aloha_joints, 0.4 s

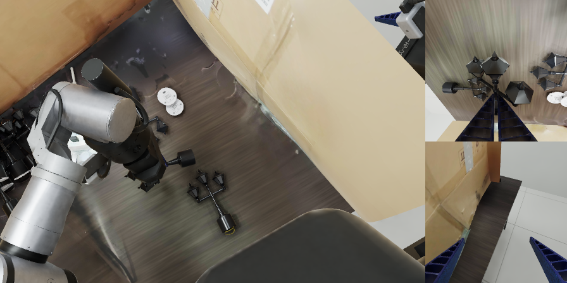R joints 66 -87 -38 -119 20 -14 5, 349 -407 234, 76 33 -56, 41 -91 1, 103. L joints -66 23 -50 -67 74 90 -44, 361 6 87, -22 -16 -96, 97 -13 -20, 7. Camera 158 9 1013, 20 -12 -97, -49 -87 0
[-1.153, 0.406, -0.864, -1.173, 1.289, 1.574, -0.764, 0.07, 1.149, -1.517, -0.663, -2.077, 0.345, -0.248, 0.089, 1.00]

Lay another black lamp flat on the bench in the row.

[-1.195, 0.359, -0.971, -1.136, 1.345, 1.708, -0.265, 0.00, 1.149, -1.517, -0.663, -2.077, 0.345, -0.248, 0.089, 1.00]
